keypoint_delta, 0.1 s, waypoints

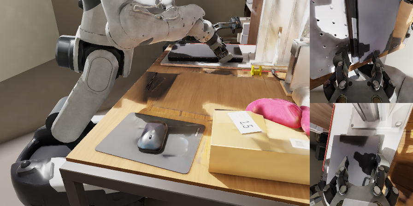R 303 275 978, 69 63 36, 2 48 -88, 77. L 125 272 1200, 24 75 -61, -18 -59 -79, 66. Camera 325, -2 46 89, 100 4 0

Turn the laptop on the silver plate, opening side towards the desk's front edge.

R501498507497499501504494509 L492500493503502504498498496
